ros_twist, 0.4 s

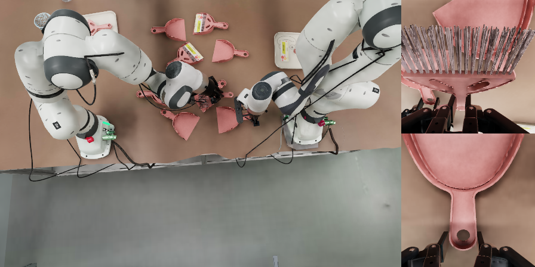R 7 -271 20, 2 -12 -99, 100 4 1, 44. L 106 -109 107, 3 -55 -83, 100 7 -1, 18. Camera -315 8 1161, 22 -1 -98, -7 -100 -1

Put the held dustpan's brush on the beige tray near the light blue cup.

right_twist: {linear: {x: 0.053, y: 0.035, z: 0.094}, angular: {x: -0.23, y: -0.01, z: -0.14}}
right_gripper: {position: 0.044}
left_twist: {linear: {x: 0.114, y: 0.090, z: 0.016}, angular: {x: 0.12, y: 0.00, z: 0.02}}
left_gripper: {position: 0.000}
